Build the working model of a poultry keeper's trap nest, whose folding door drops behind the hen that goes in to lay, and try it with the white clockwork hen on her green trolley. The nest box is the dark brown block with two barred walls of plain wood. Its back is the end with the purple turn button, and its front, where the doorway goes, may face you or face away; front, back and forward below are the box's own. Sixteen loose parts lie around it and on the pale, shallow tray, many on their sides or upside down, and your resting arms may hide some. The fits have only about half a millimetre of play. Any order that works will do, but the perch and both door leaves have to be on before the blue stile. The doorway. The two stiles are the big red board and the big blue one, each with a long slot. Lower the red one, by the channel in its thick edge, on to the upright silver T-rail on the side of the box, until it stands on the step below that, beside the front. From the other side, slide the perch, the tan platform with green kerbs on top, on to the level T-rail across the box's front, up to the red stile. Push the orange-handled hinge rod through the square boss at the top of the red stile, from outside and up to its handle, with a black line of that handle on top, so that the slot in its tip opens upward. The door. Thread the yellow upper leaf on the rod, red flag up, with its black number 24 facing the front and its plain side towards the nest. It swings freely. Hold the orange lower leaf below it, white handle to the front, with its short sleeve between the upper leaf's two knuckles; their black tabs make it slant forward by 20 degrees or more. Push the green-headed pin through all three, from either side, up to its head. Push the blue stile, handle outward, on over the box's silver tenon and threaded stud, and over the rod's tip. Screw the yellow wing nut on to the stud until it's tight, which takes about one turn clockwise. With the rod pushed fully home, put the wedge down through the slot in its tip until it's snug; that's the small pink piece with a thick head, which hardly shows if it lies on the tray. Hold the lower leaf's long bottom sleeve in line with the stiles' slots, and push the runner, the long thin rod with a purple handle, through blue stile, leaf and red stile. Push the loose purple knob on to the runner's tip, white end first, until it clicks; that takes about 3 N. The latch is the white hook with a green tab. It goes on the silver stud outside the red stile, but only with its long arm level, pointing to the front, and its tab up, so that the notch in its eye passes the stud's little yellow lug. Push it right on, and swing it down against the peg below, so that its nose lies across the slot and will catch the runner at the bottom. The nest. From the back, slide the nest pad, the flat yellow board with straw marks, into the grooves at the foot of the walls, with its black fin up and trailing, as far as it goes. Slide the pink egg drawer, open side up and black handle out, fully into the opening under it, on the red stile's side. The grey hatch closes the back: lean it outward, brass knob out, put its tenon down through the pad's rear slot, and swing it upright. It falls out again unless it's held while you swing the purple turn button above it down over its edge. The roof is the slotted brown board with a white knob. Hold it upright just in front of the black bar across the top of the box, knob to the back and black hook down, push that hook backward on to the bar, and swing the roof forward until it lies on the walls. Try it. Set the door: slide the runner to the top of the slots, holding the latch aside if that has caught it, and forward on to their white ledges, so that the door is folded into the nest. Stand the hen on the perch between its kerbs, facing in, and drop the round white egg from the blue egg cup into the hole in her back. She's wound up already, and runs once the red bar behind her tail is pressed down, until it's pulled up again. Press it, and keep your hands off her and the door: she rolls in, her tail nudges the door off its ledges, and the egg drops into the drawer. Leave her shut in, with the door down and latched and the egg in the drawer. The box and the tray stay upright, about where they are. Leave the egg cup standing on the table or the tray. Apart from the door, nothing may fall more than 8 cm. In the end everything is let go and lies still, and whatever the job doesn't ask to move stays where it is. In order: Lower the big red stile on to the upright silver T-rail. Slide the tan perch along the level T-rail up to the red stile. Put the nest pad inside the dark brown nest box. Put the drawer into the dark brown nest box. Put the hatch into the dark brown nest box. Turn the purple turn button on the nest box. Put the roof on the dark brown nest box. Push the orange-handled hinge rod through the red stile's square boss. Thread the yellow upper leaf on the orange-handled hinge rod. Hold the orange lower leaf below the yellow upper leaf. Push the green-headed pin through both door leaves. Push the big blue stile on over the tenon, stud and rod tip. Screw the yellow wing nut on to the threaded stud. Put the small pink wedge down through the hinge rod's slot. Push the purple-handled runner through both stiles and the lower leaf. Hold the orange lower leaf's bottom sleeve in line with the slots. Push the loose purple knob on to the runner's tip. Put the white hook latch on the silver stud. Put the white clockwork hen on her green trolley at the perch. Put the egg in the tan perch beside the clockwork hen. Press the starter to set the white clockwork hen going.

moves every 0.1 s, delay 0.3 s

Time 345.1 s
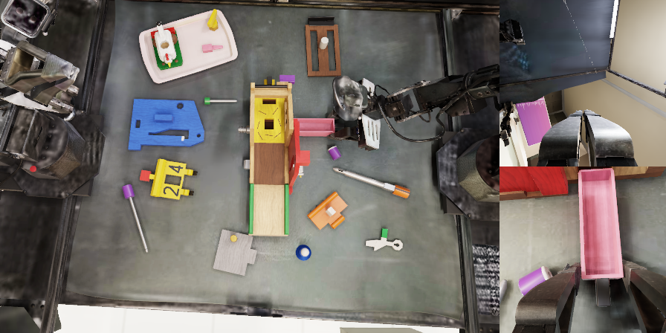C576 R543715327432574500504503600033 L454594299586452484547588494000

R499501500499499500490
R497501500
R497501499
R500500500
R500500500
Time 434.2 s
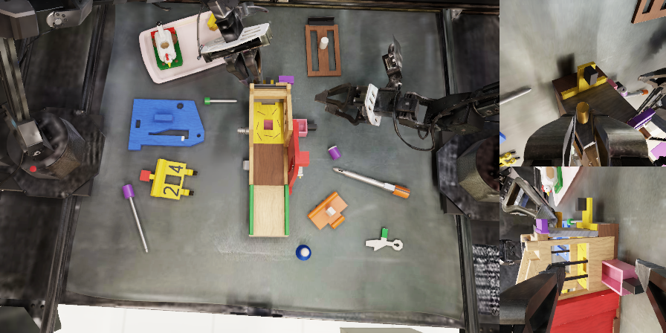C576 R537699336415542532546589503062 L504699345543576451412548499015

L499504495
L499504496
L499503496
L499503496
L499503495
L499503494
L499503494
L499503493
L500502493
L499503493
L499502493
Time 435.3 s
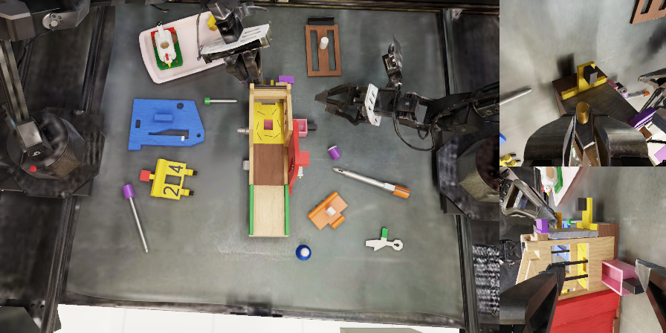C576 R537699336415542532546589503062 L504699345543577452412548499015

L500502493
L499503493
L500503493
L500503493
L499503494
L499503493
L499502492
L500502492
L500502491
L500502491
L499502490
L500500490
L499501489
L499501489
L500500500500500500500
hold
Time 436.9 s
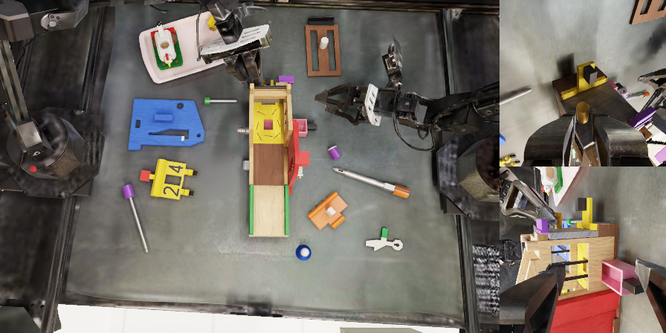C576 R537699336415542532546589503062 L504699345543577453413548499014

L500499500
L500500500
L501498501
L501498501
L501498501
L502498501
R495489501506495502500 L502498501
R492480501512490503500 L501499501
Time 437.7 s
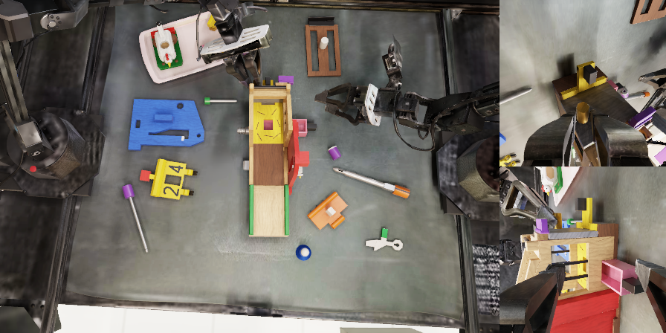C576 R537699336415542532546589503062 L503699345543577453412548499014

R490471503516487504500 L502498501
R490468504517486505500 L501498501
R491468503518486504500 L501498502
R493470502519486504500 L501498501
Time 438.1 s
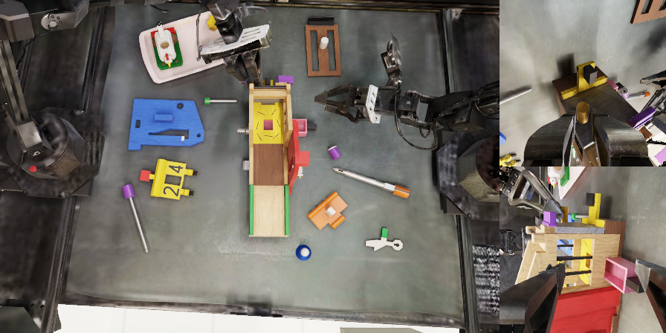C576 R536695335412538527543589515062 L503699345543577453412548499014

R494471501519486504460 L501498501
R496472501519486503460 L502499501
R497473501519487503460 L502498501
R499475501520487502470 L502499501
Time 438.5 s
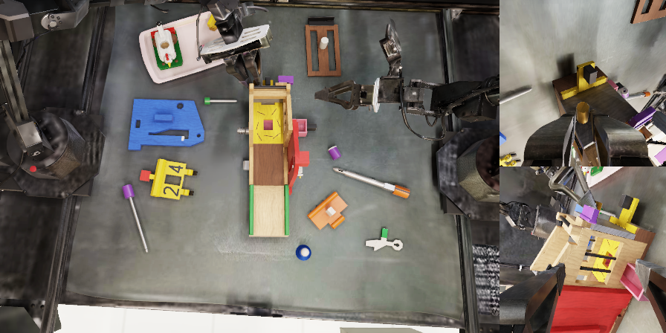C576 R534687335406530518535585540049 L503699345543577453412548499014

R500478501520488501483 L501498501
R501479502520488501500 L502499501
R497483504520488500500 L501498501
R494486506520488500500 L501498501
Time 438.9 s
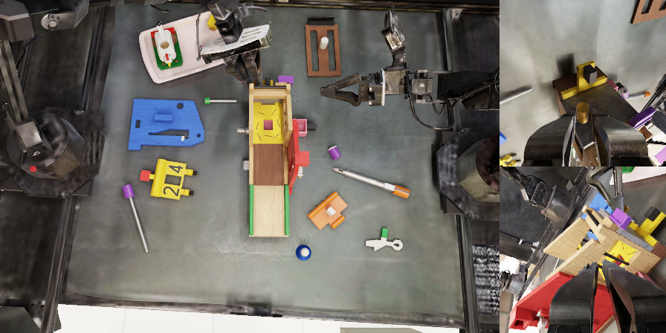C576 R534680334404525508525574562000 L503699345543577453412548499014

R490490509519488500500 L502498502
R487494512519488500500 L502499501
R486497514519488500500 L502499501
R486499515518488499500 L502499501
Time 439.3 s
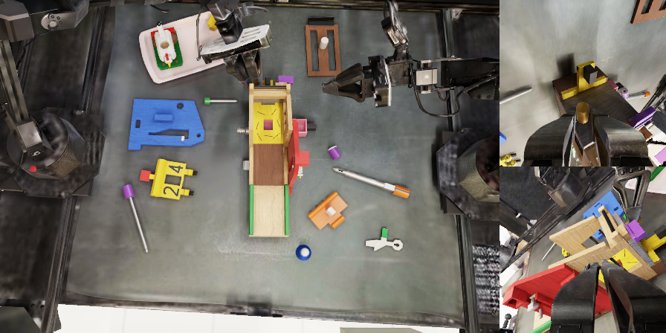C576 R533676334403524499513557581000 L503699345543577453412548499014

R488500515518488499500 L502499501
R488501515518488500500 L502498502
R490503517518488500500 L501498501
R491504517518488500500 L501498501
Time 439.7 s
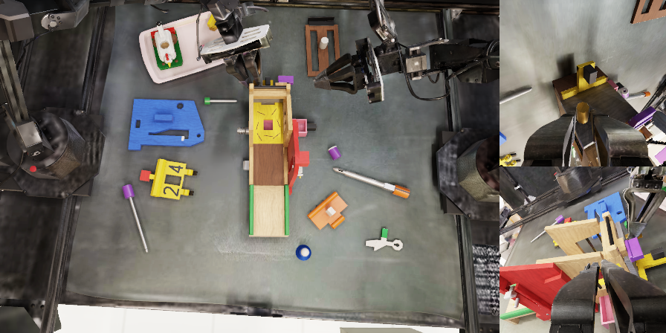C576 R529677338404527489499537593000 L503699345543577453412548499014

R493505518518488499500 L501498502
R494505518517488499500 L502498501
R492506516514490500500 L501498502
R490505513511492501500 L501499501
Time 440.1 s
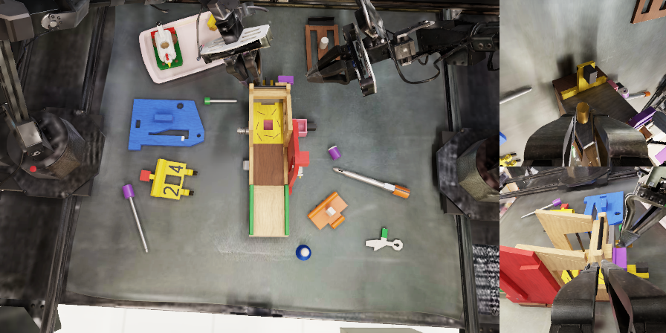C576 R526680342407531479484516597000 L503699345542577453412548499014

R491502509507496501500 L501498502
R492500506504498501500 L501498502
R491499504 L501499501
R489499502 L501498502
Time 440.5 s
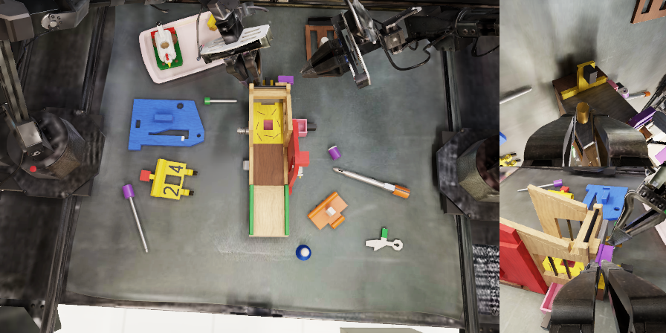C576 R524683345410534474473502596000 L503699345542577453412548499014

R488498501 L501498502
R487497501 L502498502
R489497502 L501498502
R491496502 L501498502
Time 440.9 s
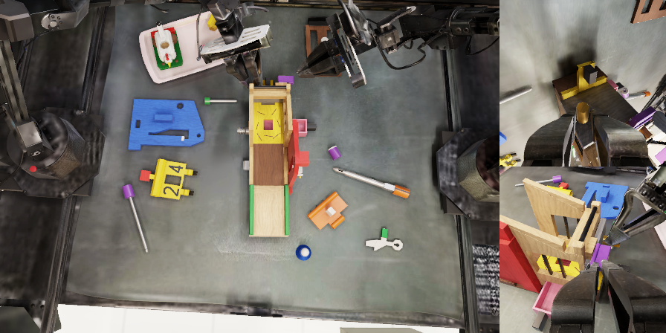C576 R522684345410535473472501596000 L503699345542577452412548499014

R494495503 L501498502
R495494503 L502498501
R495495503 L501498502
R495495503 L501499501
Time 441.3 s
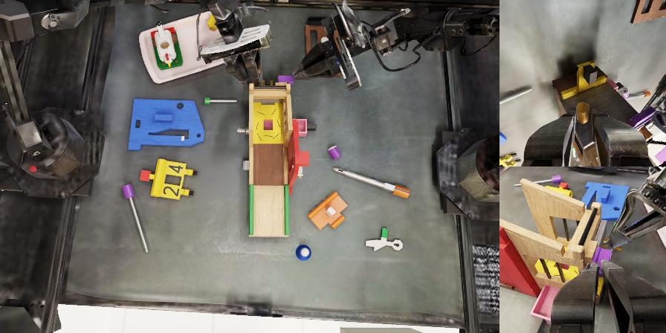C576 R521685345410535473472501596000 L503699345542577452412548499014

R496494503 L501498502
R496495503 L501499501
R495494503 L502498502
R495494503 L501499501
R496495503 L501498502
R496495503 L501499501
R496495503 L501499501
R496495503 L501499501
R496494502 L501499501
R496496502 L501499501
R498497501 L501499501
R498497501
R498498500 L501499501
R498498501
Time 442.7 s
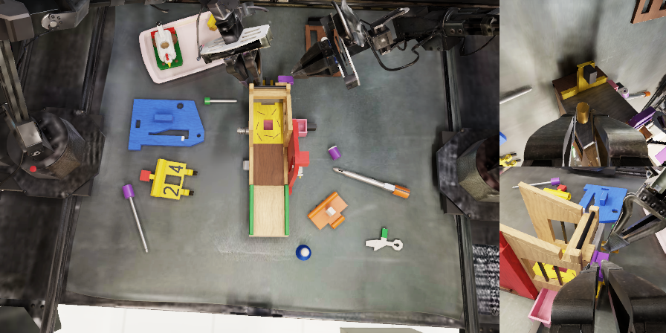C576 R520684345410534474472500596000 L503699345542577453412548499014

R498498501
R498498501
R499498501
R499498500
R499498500
R499498501
R499501500
R500504500
R500506500
R501508499
R502509499
R503509498
R502510498
R501510497
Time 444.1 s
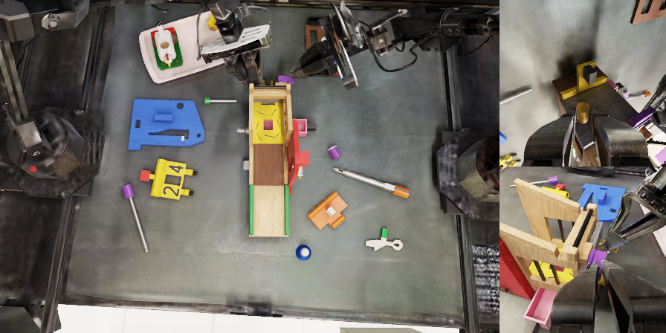C576 R519686346409534474472499596000 L503699345542577453412548499014

R500510497
R500511496
R500511496
R500511496
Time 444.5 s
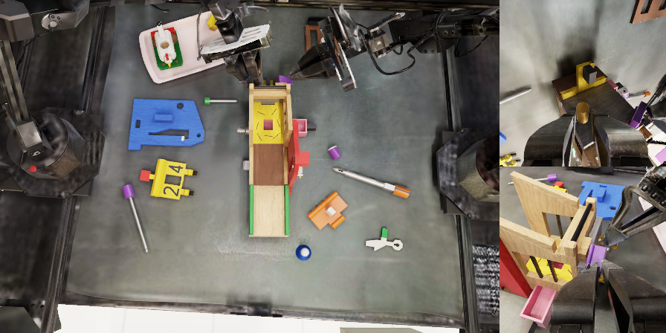C576 R519689346409533475473499596000 L504699345543577453412548499014

R500508496
R500509496
R500510497
R501508497
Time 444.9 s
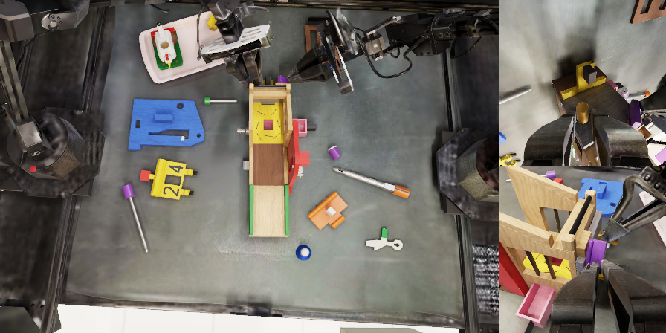C576 R519691346409533475473499596000 L504699345543577453412548499014

R500508497
R500508497
R500507496
R498504497
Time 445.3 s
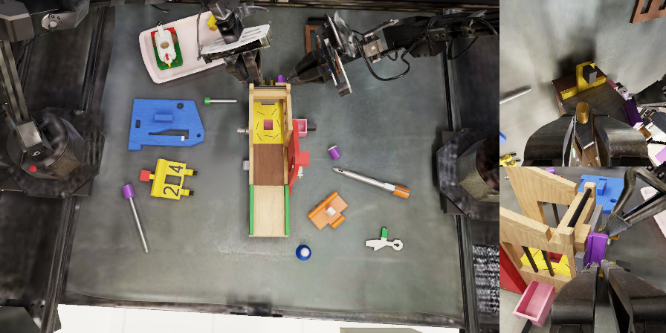C576 R518694346409534475473499596000 L504699345543577453412548499014

R495504497
R494503497
R493502499
R495500499
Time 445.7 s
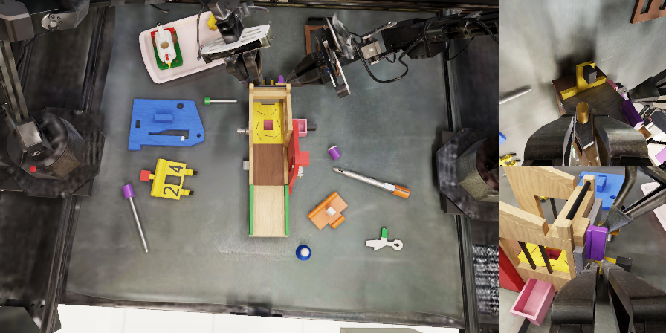C576 R518696346409534475473500596000 L504699345543577453412548499014

R497500499
R498499498
R498499498
R498499498
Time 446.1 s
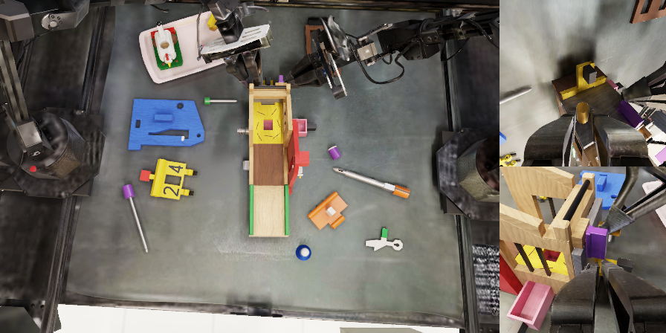C576 R517697346409534475473500596000 L504699345543577453412548499014

R498499498
R498499498
R498499499
R498498498
R498498498
R498498498
R498498498
R498498498
R498498498
R498498498
R498498498
R498498498
R498498498
R498498498
R499498498
R499499498
R499498498
R499499498
R499499498
R499499498
R499498498 L500500501500500500515
R499498498 L500500501500500500515
R499499498 L500500500500500500510
R499498498
R499499499
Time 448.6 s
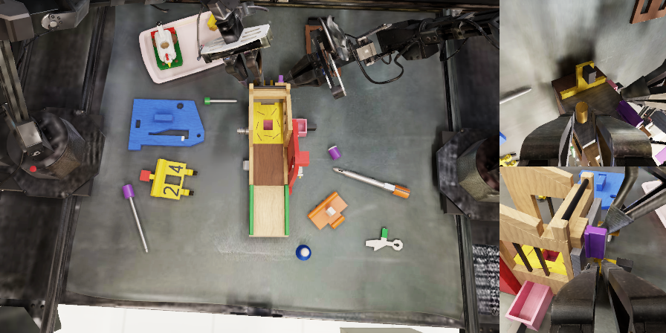C576 R516697346409534475473500596000 L504699345543577453412548499027

R500499498
R511495502500499499500 L495492505
R522491507500500498500 L490483510
R531489518500502494500 L488471511502500499500
R538491528500505490500 L487466510503500498500
R534494528501506490500 L489470505503501498500
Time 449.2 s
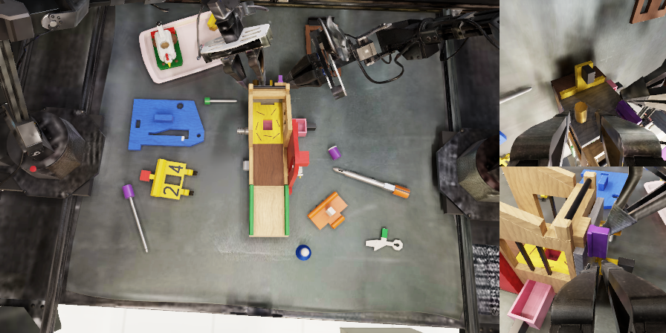C576 R517695345410535473471500596000 L502697345542577452412547499028

R532497530502507490500 L487469500504501499500
R532499533503508489500 L485466497505500499500
R535499537504508488500 L483463495505500498500
R536504540504510489500 L479466492506500498500
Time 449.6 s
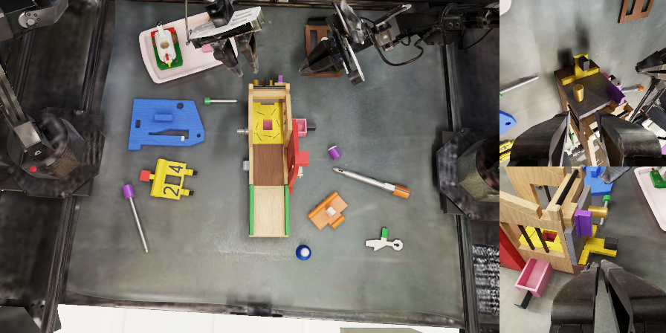C576 R527693352414544476475503597000 L499687348543578455413549501028

R536509538504510489500 L475469490506500498500
R536511537504510489500 L474471489506500498500
R536512535504510489540 L470476487507500498500
R535513534504510490540 L467479485508500498500
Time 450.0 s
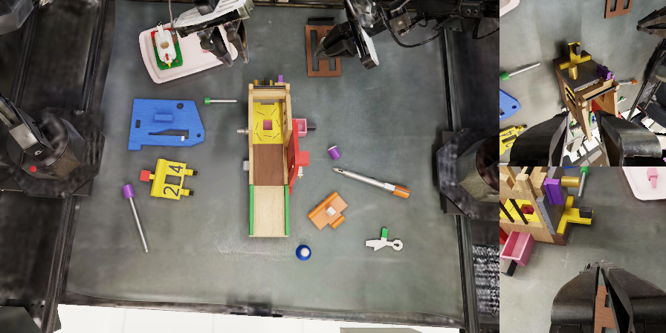C576 R536695363419557485483501599000 L493673346547580461415552504028

R533514532503509491533 L466483485508499498500
R526515527502508493513 L465488484508499498500
R519517523502507494500 L464492484509499498500
R514517518501506495500 L466494484509500498500
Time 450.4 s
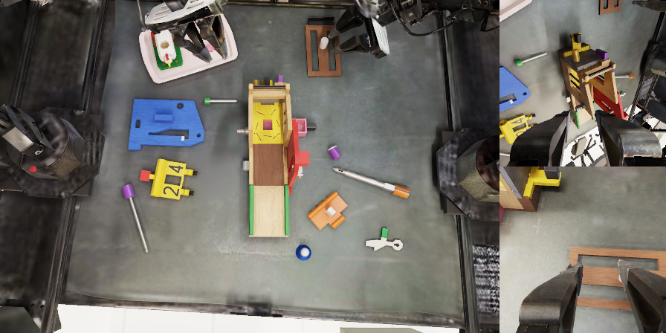C576 R546699373425566495492498600040 L483662341550581470417555509028

R511513513500505497500 L465498484509500498500
R509508509499504498500 L463501484509499497500
R509504508500504499500 L466505486508499498500
R508503507500503499500 L467508487508499498500
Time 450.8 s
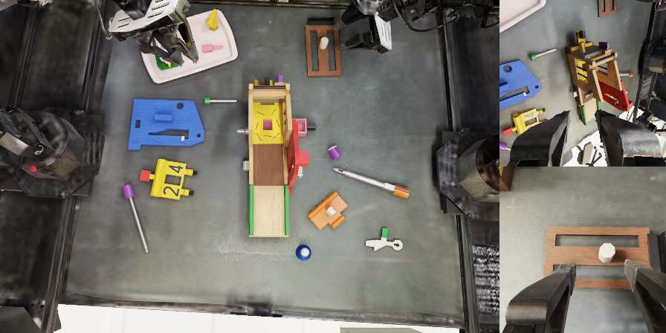C576 R548703378428570500495496600043 L471657336555581480420558514028

R509504506 L469511488507499498500
R508504505 L472512490507499499500
R508504505 L482513494504499500500
R508504505 L485515496503500501500
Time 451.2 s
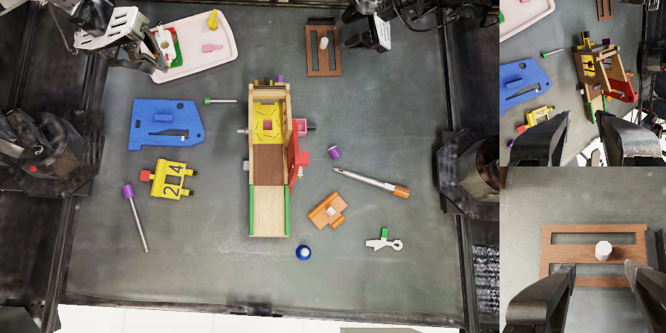C576 R548703378429570500496496600043 L459655330560579491423561519028

R508503505 L487515496503500501500
R508504505 L487515497503500501500
R508503505 L490515498502500502500
R508504505 L492514498501500502500
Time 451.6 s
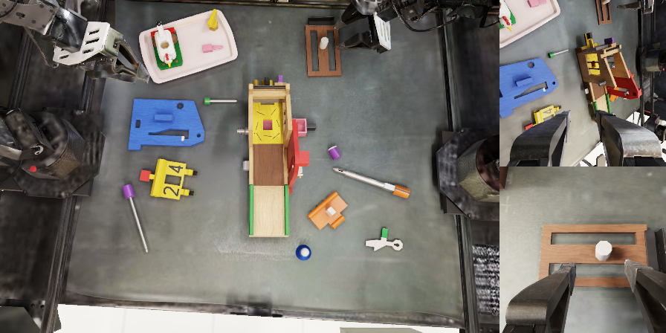C576 R548703378429570500496496600043 L452656328564577497425562522028

R508504505 L493513500502500502500
R508503506 L492513499
R508503506 L493513500501500502500
R508503505 L494514499
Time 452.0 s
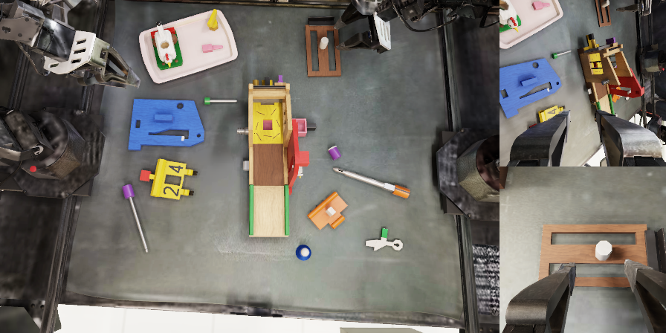C576 R548703378429570500496496600043 L449657326565576501426563524028

R508503506499503499500 L496513501500500503500
R508503506 L499511502500500503500
R508503505 L500511503500500504500
R508503506 L501511503499500504500
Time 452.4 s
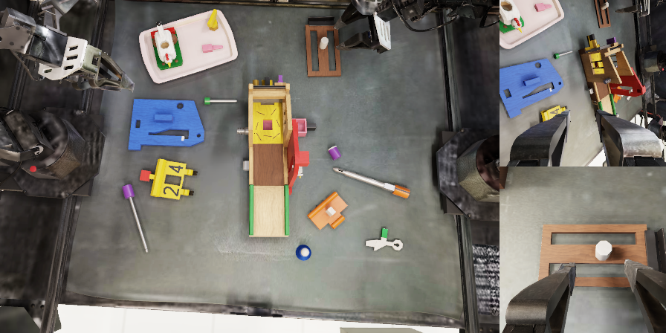C576 R548703378429570500496496600043 L447658325566575502427564525028

R507503505 L501511501498501504500
R507503505 L501510501498501504500
R508503505 L501511501498501504500
R508503505 L501511502499500504500
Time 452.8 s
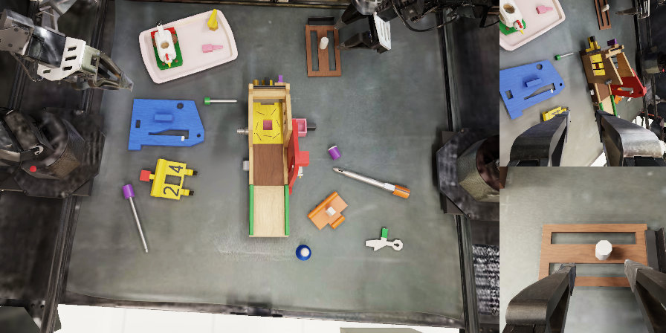C576 R548703378429570500496496600043 L446658326566575503427564526028

R508503505 L501510502499500504500
R508503505 L501510502499500504500
R507503505 L501510501498501503500
R508503505 L501510501498501503500
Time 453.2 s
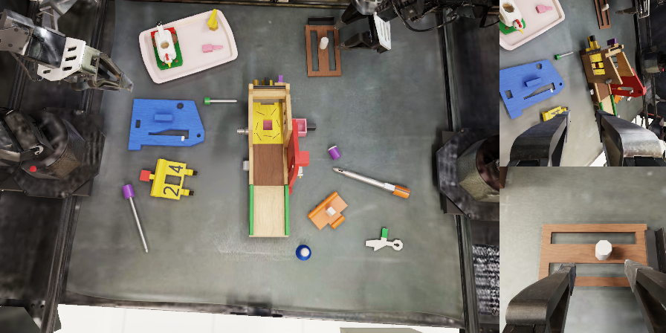C576 R548703378429570500496496600043 L446658326566575504427563525028

R508502506 L501510502498500504500
R507503505 L501511502499500504500
R507502505 L501511502499500504500
R507503505 L501510501498501504500
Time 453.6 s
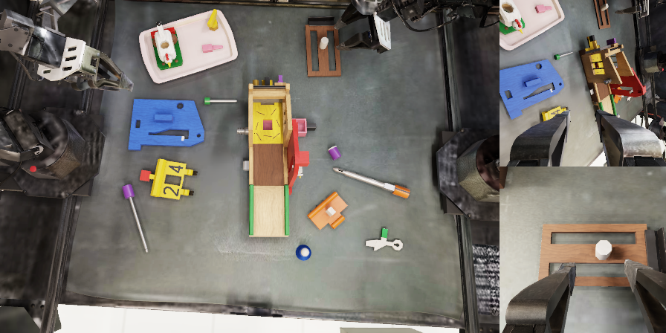C576 R548703378429570500496496600043 L446658326566575503427564526028

R508503506 L501511501498501504500
R508503506 L501511501499501504500
R508503505 L501511502499500504500
R508503505 L501510502498500504500
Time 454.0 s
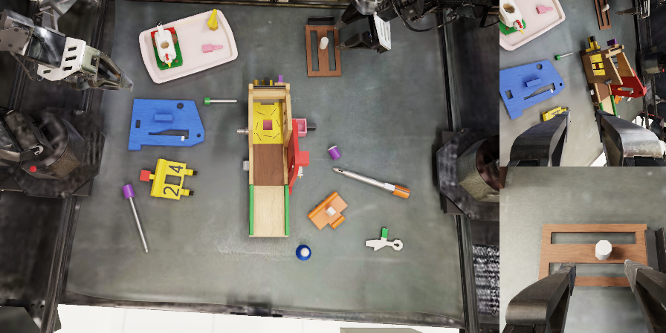C576 R548703378429570500496496600043 L446658326566575503427563526028

R507503505 L501510501498501504500
R508503505 L501510501498500504500
R508503506 L501510502499501504500
R507503505 L501510502499500503500
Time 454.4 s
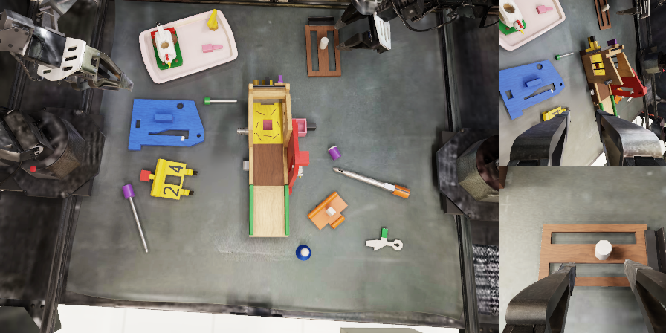C576 R548703378429570500496496600043 L446658326566575503427563526028

R508503505 L501510502499501503500
R507502505 L501510502499501504500
R507503505 L501511502498501504500
R507503505 L501511502498500504500
R508503506 L501510502499500504500
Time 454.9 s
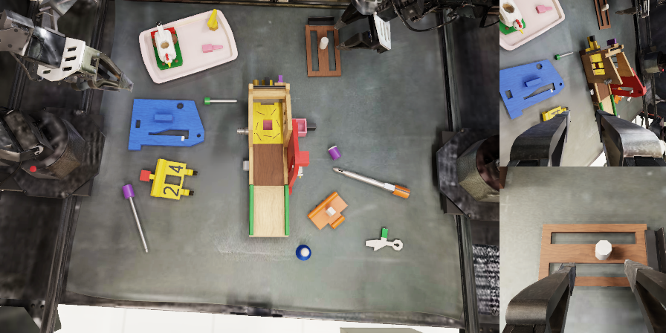C576 R548703378429570500496496600043 L446658325566575503427564526028

R508502506 L501511502498500504500
R508503505 L501511502498500504500
R508503505 L501510502498500504500
R508503505 L501510502499501504500
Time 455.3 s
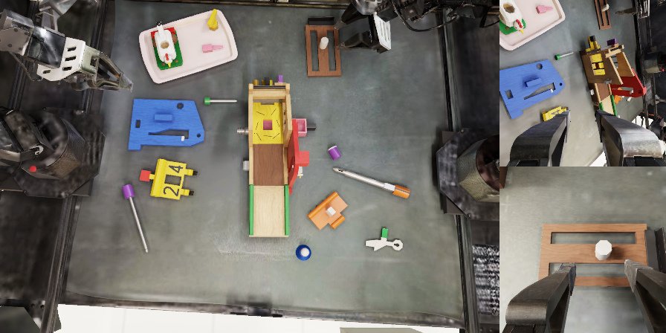C576 R548703378429570500496496600043 L446658326566575503427563526028

R508503506 L501511502499501504500
R508503505 L501511502499501504500
R508503505 L501510502498501504500
R508503505 L501510502499500504500
R508503505 L501510502499500504500
R507503505 L502510502498500504500
R507503504 L502509502498501503500
R505502503 L502510502499501503500
